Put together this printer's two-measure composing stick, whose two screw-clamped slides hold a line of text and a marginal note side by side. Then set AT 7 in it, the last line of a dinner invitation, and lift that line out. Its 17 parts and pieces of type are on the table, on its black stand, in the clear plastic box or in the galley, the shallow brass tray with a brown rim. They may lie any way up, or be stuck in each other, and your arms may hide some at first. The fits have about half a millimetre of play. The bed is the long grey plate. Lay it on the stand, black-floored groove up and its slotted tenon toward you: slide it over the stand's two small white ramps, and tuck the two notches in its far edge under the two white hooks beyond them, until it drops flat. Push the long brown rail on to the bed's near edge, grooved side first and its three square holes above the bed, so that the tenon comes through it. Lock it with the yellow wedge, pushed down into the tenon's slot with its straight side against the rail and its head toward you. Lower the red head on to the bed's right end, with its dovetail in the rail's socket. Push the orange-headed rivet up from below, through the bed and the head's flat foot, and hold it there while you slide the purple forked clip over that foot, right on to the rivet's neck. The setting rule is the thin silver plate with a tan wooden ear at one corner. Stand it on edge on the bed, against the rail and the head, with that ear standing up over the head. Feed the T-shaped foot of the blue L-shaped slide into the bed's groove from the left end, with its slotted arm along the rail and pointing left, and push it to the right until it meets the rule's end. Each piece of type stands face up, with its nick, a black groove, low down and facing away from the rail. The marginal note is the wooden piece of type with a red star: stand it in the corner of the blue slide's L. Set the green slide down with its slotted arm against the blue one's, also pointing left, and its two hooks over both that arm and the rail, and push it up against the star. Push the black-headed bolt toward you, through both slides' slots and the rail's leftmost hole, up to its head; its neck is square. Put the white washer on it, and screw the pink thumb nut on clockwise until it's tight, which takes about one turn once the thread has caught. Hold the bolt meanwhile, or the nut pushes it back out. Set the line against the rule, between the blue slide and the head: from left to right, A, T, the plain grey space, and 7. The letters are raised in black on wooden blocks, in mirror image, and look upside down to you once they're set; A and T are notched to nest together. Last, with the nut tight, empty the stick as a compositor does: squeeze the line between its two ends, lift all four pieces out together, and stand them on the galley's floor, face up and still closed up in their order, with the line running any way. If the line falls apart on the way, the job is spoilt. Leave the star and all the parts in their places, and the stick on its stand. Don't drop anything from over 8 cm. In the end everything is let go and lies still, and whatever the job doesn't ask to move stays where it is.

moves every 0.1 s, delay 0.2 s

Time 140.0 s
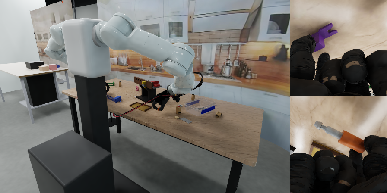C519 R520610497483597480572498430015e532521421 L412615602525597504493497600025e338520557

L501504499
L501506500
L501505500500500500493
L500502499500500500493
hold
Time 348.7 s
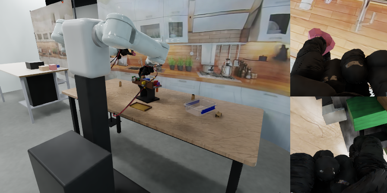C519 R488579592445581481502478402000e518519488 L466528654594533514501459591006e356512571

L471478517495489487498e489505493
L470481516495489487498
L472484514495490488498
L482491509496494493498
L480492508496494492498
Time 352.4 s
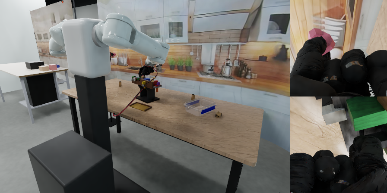C519 R488579592445581481502478402000e518519488 L418538662566491575443558557006e340516561

L502521487491499495498
L504521485491500495498
L505525482489499492498
L504523484491499494498e499508495
L506522483491500494498
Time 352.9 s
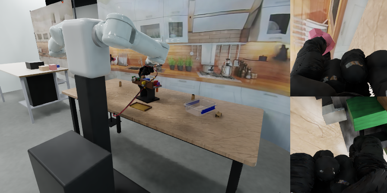C519 R488579592445581481502478402000e518519488 L419550654563497578451575543006e339518559

L509526479489500493498
L508523480490500494498
L509521480490500494498
L510522477490501493498
L510521478491501493498
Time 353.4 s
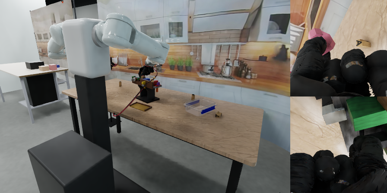C519 R488579592445581481502478402000e518519488 L424563644563504578461588527006e339521557

L509521477490501493498
L511521475489501493498
L511519477490501494498
L512518476490501493498
L513518473490501492498
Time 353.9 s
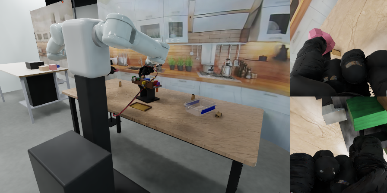C519 R488579592445581481502478402000e518519488 L428572633564510576472595511006e338522555

L511516475491501493498
L511515474490501493498
L513515472489501492498
L512514474491501493498e499510492
L512513474491501492498e498510491
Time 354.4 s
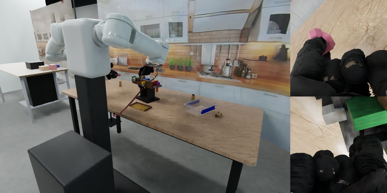C519 R488579592445581481502478402000e518519488 L435581619567514573486599493006e337525552

L514513470489501491498
L511511474491501493498
L512509474491501492498
L514509470489501490498
L511507474491501492498
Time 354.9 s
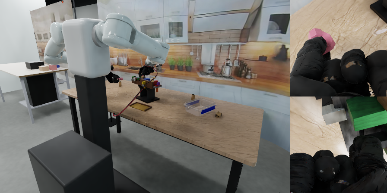C519 R488579592445581481502478402000e518519488 L442587605571516569502597475006e336529548

L510506474491501492498
L513504470490501490498
L510504476492501493498
L510503475491501491498
L513500470489501488498
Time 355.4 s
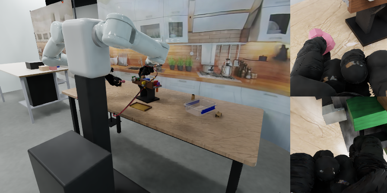C519 R488579592445581481502478402000e518519488 L447589593574516565515591461006e335531545

L507502478493501493498
L507499479493500492498
L511496473489500487499
L511495469488500486499e496510481
L509494473489498486499e496510480
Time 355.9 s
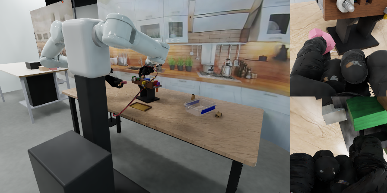C519 R488579592445581481502478402000e518519488 L454587578577511562534576445006e333533539

L508492475489497485499
L505492478490498486499
L502496487493499492499
L503497490493498491499
L506495491492497487499
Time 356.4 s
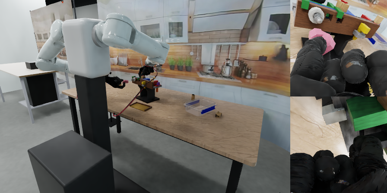C519 R488579592445581481502478402000e518519488 L457584569577505564549558436006e332536532

L503500493494498492499
L503502499498499498499
L505501504
L506500505
L506500505
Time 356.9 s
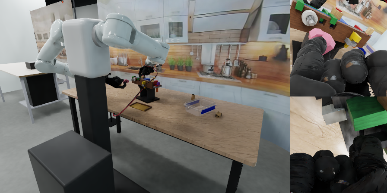C519 R488579592445581481502478402000e518519488 L459583568575501566558547433006e333539529

L506500505
L506500505
L505500503
L503500502
L501501501
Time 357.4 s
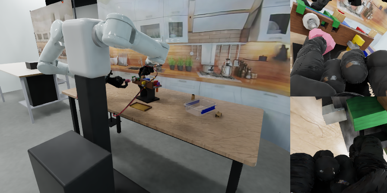C519 R488579592445581481502478402000e518519488 L462582570575500566558547434006e335541530

L500501500
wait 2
R500502499 L501500500499499499499
R499503498 L503499502499498498499
R499503498 L503499502
R498502498 L503499503499498498499
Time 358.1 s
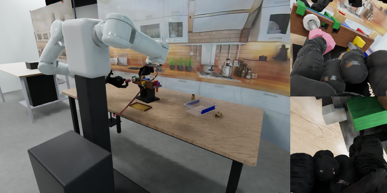C519 R488579592445581481502479402000e518519487 L462582570575500567559546434006e336542530

R497502497 L504499503499497498499
R497502497 L504499503499497498499
R497503497 L503499502
R498503498
R498502498
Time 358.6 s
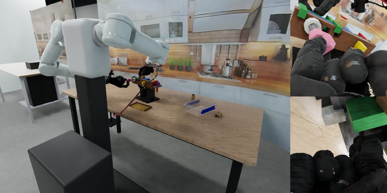C519 R488579591445581481502479402000e518519487 L464582571572499569563543435006e337544529

R498502498
R498502498
R499502498
R499502499
R499502499
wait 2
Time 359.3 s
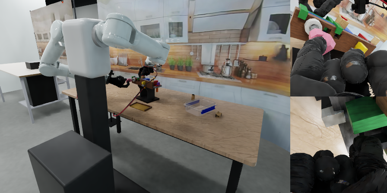C519 R487580591445581481502479402000e518519487 L464582571572499569563543436006e337544529

R501497502
R501496502
R501497502
R501497502
R501498501 L501500501
L502500502
L503500502500499500499
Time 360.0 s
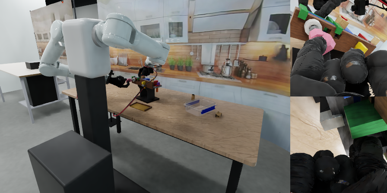C519 R487580591445581480503478402000e518520487 L464582572572499569563543436006e337544529

L503500502
L503500501
hold
hold
hold
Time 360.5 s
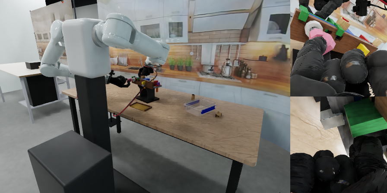C519 R487580591445581480503478402000e518519487 L465582572571499570564543436006e338545529

hold
L500500501505499505499
L501500502511498510499
L503497501514499511499
L503496501514500512499
L502496501513501512499
L501496501513501511499
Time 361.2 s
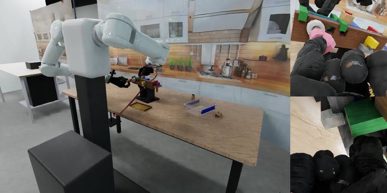C519 R487580591445581481502478402000e518519487 L466583573570498571555565448006e339545531

L501496501513500511499
L501496500513500512499
L501496500514501512499
L501496500514501511499
L501496500513500511499
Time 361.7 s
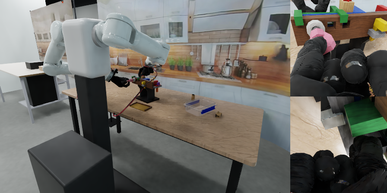C519 R487580591445581481502478402000e518519487 L465582574571496570535588469006e342545535

L502496500513500512499
L502496499513500512499
L502496499513501511499
L503497499513501511499
L503497499513500511499e515509501
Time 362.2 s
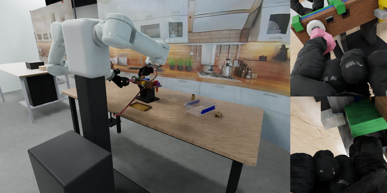C519 R487580591445581481502478402000e518519487 L465581575572495569516598491005e347546538

L503497499513500511499e515509500
L503498499513500512499
L503498499513501512499
L503498499512501512499
L502498498513500512499
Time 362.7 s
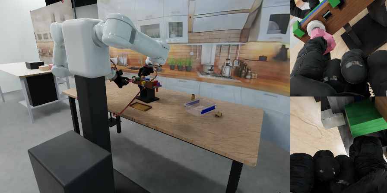C519 R487580591445581481502478402000e518519487 L465580575573494568493598516005e354550539

L503499498513500512499
L503499498513501512499e514511488
L503499499513501512499e512513484
L501502498512500512499
L501501498512500512499
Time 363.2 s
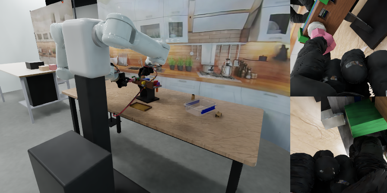C519 R487580591445581481502478402000e518519487 L466579575575494566470585543005e362555536

L502501498512500512499e510514472
L502502497512500512499e509515465
L500504496511499512499
L500504497512499512499
L500503499507500507499e505505484
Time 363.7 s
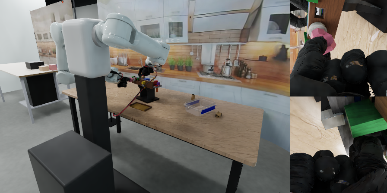C519 R487580591445581481502478402000e518519487 L466578575576494565454566560005e366559527

L500504499e501502491
L499502500
hold
hold
hold
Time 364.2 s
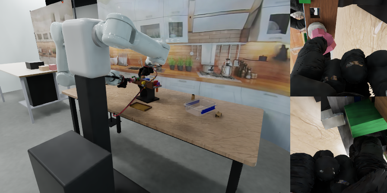C519 R487580591445581481502478402000e518519487 L467578575576495564450559564005e368561521

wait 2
L499502498499500500521
L499503496500500500521
L499503494500500500512e499503480
L499504494e499504474
L494505493
L492502493
L490499492e492500478
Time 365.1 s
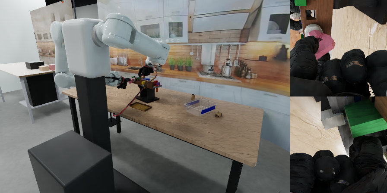C519 R487580591445581481502478402000e518519487 L466580572576496564450559563020e367562515

L490499491e492499472
L490502492
L495500496
L498499499495498494500e501499477
L499499500490497488500e502499468
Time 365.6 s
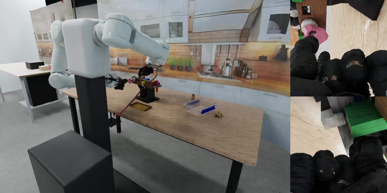C519 R487580591445581481502478402000e518519487 L462580568576496564450560563020e363561506

L497500500487495486500
L497499501488495486500
L499497501488495486500
L499498501488495487500e506497476
L499497502488495486500e507497475
